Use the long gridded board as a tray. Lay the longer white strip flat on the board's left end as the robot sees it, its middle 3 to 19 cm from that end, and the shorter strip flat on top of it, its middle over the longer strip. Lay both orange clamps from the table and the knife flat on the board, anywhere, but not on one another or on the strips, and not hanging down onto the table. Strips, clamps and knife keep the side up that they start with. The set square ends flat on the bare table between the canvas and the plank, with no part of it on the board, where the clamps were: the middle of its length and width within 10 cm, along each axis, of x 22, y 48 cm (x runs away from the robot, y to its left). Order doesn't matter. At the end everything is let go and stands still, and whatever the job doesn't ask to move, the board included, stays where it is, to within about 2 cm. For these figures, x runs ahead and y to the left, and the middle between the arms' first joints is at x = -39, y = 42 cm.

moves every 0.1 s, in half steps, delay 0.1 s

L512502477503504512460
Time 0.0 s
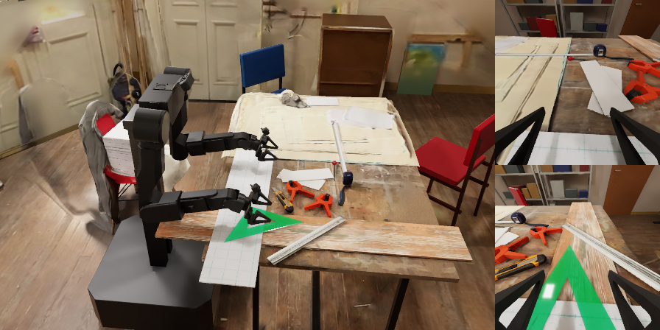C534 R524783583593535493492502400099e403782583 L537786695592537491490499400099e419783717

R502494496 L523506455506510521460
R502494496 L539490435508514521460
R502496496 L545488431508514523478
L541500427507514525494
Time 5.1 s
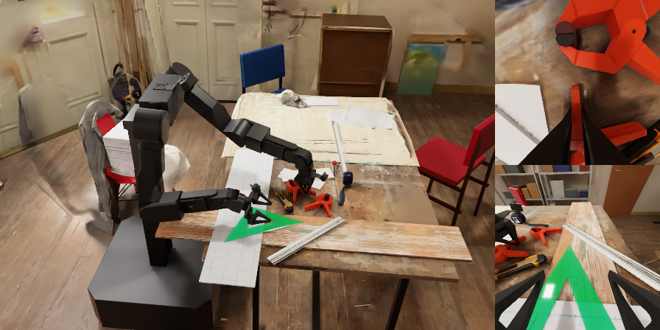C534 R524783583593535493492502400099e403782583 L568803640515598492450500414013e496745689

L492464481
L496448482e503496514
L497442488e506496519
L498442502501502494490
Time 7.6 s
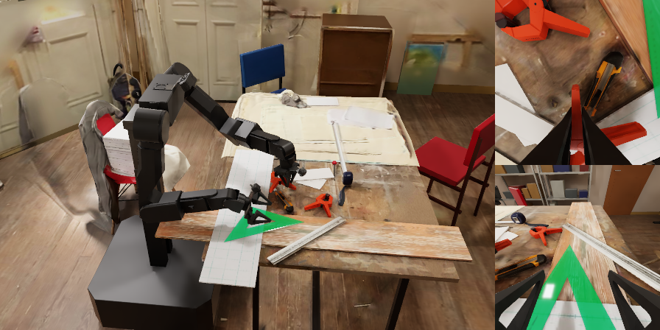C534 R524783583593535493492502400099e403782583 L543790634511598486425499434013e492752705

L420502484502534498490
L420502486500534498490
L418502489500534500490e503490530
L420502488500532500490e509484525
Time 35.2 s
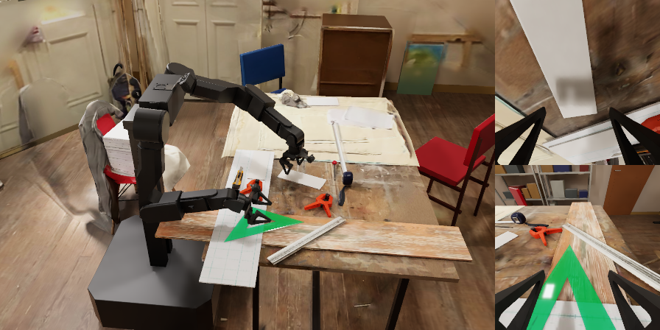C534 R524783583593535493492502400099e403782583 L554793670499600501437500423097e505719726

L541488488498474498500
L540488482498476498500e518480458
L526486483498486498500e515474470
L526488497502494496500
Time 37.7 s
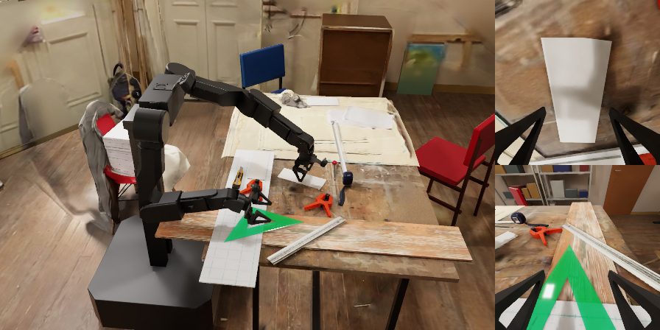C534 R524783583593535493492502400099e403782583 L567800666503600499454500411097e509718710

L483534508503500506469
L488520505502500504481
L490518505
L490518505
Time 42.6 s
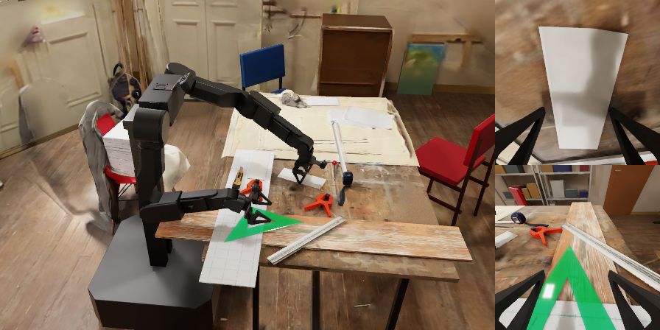C534 R524783583593535493492502400099e403782583 L566804667501600499455500411099e509720709

L494510501
L496508500
L496508500
L496508500
L496508500
L496508500
L496508500
L496508500
L496508500
L496508500
L496508500
L496508500500500502467
L496508500500500502467
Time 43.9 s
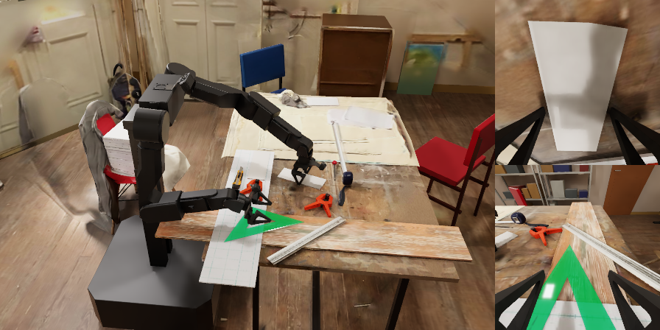C534 R524783583593535493492502400099e403782583 L565804667501600499455500411093e509720709

L496508502500500502479
L496508502500500502484
L496508502500500502484
L496508502500500502484
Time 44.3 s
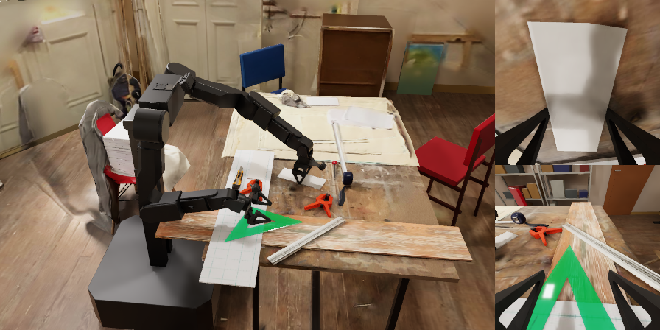C534 R524783583593535493492502400099e403782583 L565804667500600499454500411083e509720709

L496496502
L496486502
L496462500
L498438500
L499420506
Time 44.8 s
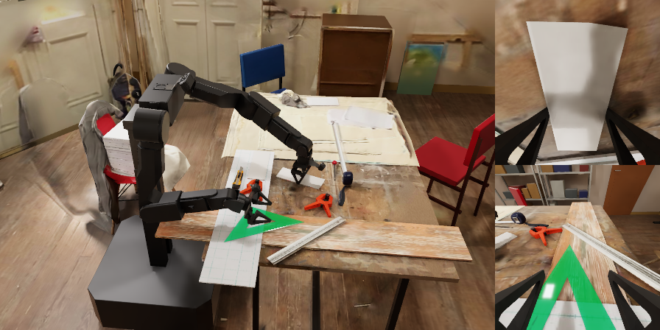C534 R524783583593535493492502400099e403782583 L563803667498600501455500411083e509719710

L505406512497500492490
L507430505497502494490
L506460497496504496490
L506478495
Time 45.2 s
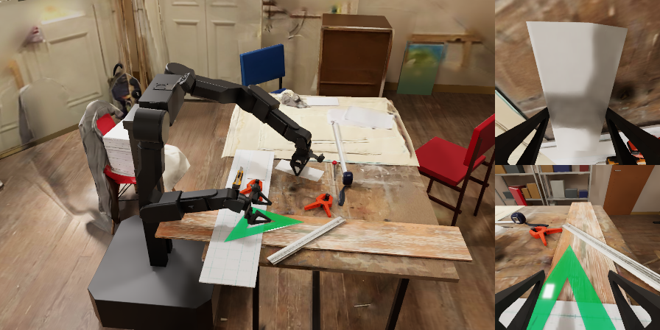C534 R524783583593535493492502400099e403782583 L562793669499600502455501411083e509715716

L506480495
L506480497
L506480497
L508480501
L508484503
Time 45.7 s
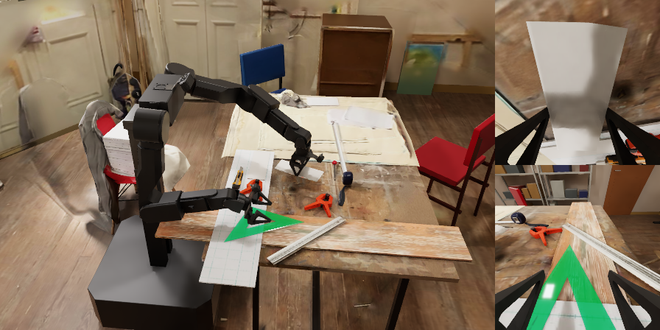C534 R524783583593535493492502400099e403782583 L562793668499600501454500411083e509715717

L506490503
hold
hold
hold
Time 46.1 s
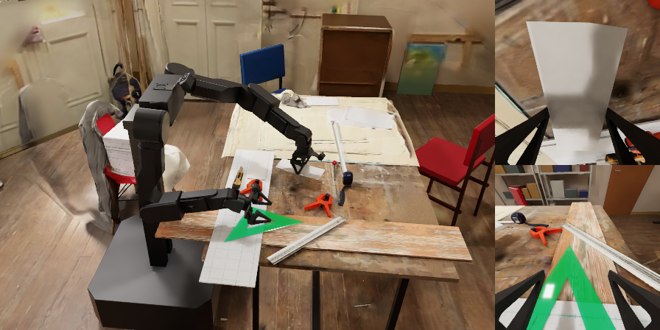C534 R524783583593535493492502400099e403782583 L563791669500600500454500411083e508713719

L479500512500516500490
L458500523500532500490
L445502534502538500490
L441504534504540500490
L438504525502542500490
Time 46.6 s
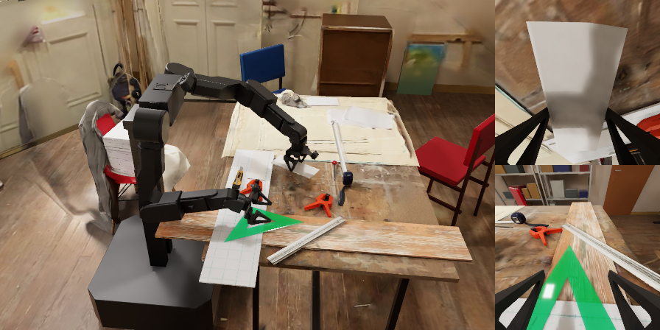C534 R524783583593535493492502400099e403782583 L556790673499600499438499421083e507712727

L438504525502542500490
L441504528502542500490e485476546
L441502530502542500490e486474542
L443500532504540498490
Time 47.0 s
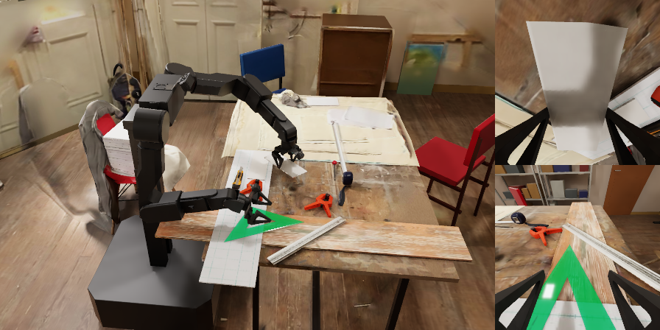C534 R524783583593535493492502400099e403782583 L544791678499600499418499442083e503710737

L443502530502540498490
L439506529502542502490
L441504530502540500490
L445500530502538500490
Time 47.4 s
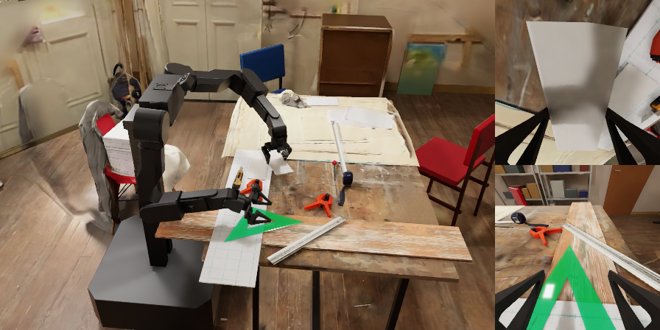C534 R524783583593535493492502400099e403782583 L533790683500600499405500468083e500706745

L441502530502540502490
L445506530502540500490
L445508528502540500490
L452518525502536500490
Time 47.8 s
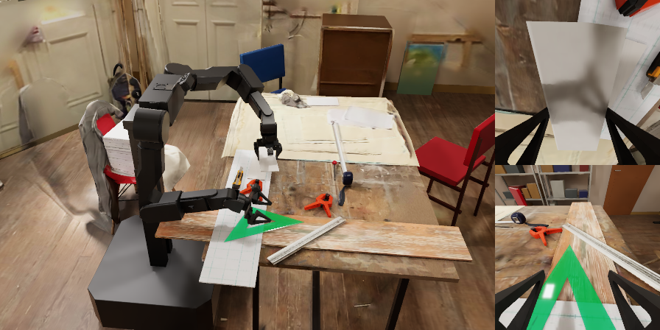C534 R524783583593535493492502400099e403782583 L523790689500600499400500495083e496704751

L462524518502528502490
L473522513502518502490
L481528510502508502490e492520505
L483532510e492526505
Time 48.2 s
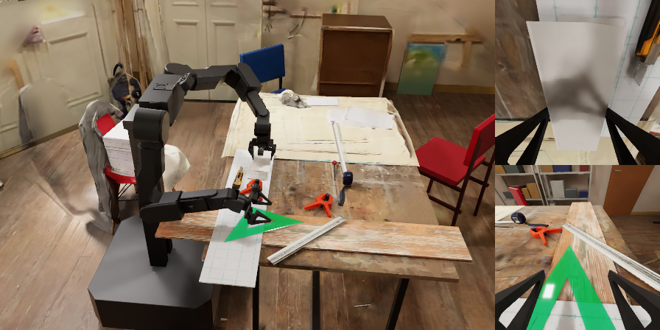C534 R524783583593535493492502400099e403782583 L518792691501600499401501513083e495703753

L483538508
L485536512
L491530509
L489532509
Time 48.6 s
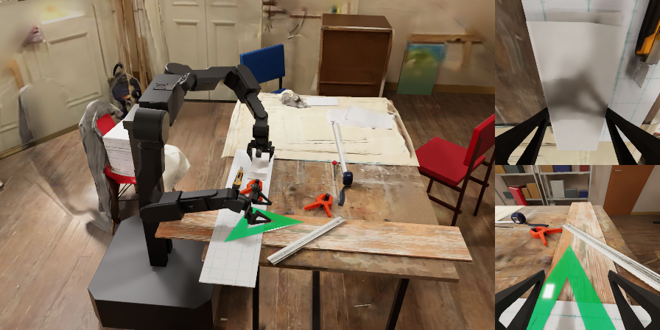C534 R524783583593535493492502400099e403782583 L516796691501600499401501514083e494706753

L489534509
L491534511
L495528511
L495524509
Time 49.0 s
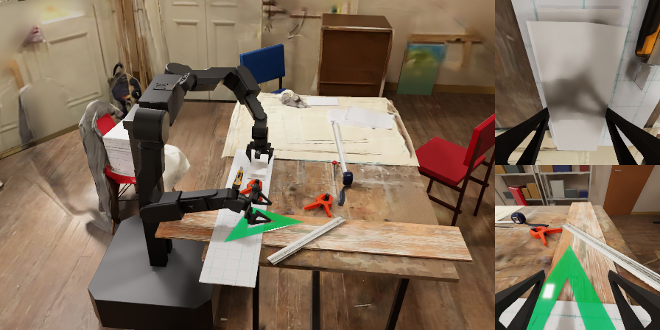C534 R524783583593535493492502400099e403782583 L515797692500600498401501515083e494707753

L495522507
L495520507
L495520507
L495520507
L497516506
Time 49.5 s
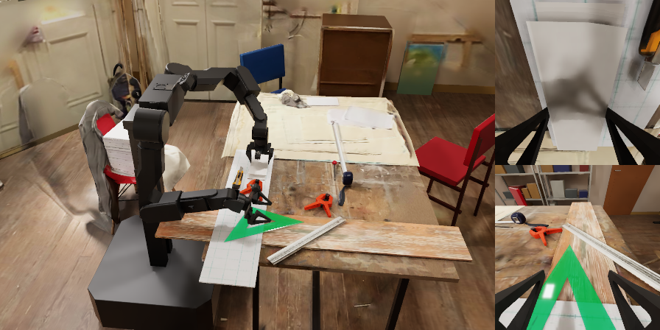C534 R524783583593535493492502400099e403782583 L515799692500600499401500514083e494708753

L498510502
L500504500
L498502498
L498502496
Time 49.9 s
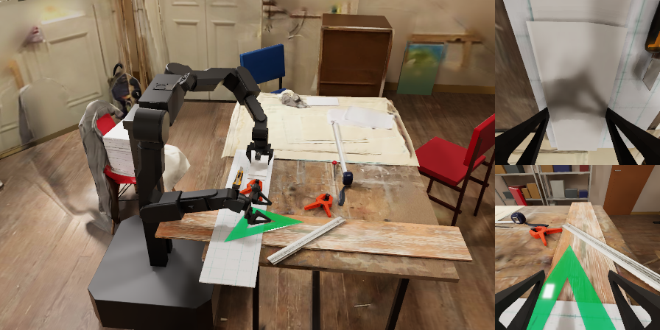C534 R524783583593535493492502400099e403782583 L515800693500600500401500513083e493708753

L498502496
L498502496
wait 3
R520504514497494512460 L500500500500500500516
R539508528496488523460 L500498500500500500516
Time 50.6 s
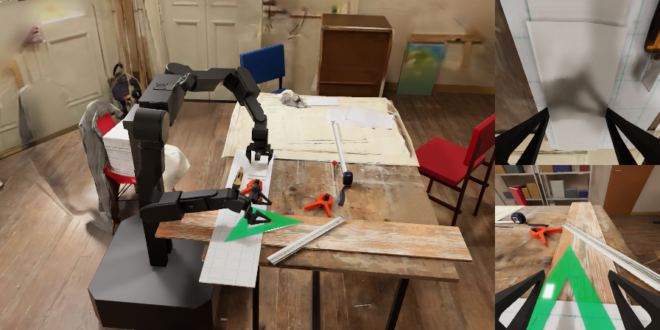C534 R524784583592538494492502400093e405782583 L515800693500600500401500514084e494708753

R562496538494484523460 L500474500500500500513
R566500535493484525478 L500448500
R562510534491484527494 L502426498
R560512534491484529500 L510410497495500494500
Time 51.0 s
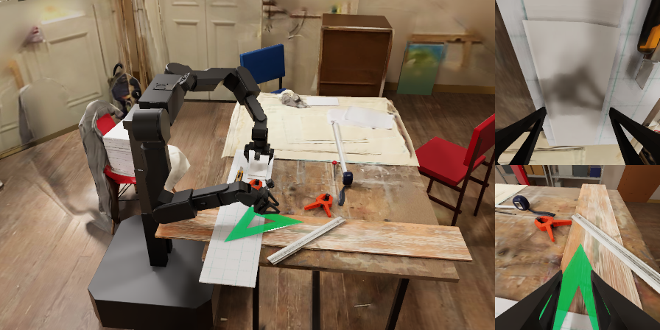C534 R533784591584554502503499400044e419782581 L514797693498600502401497513096e494707754

R560512532491484529500 L510410503495500494500
R562510534493484529500 L506412501
R562512536495484531500 L506438499
R563514540495484531500 L508464501
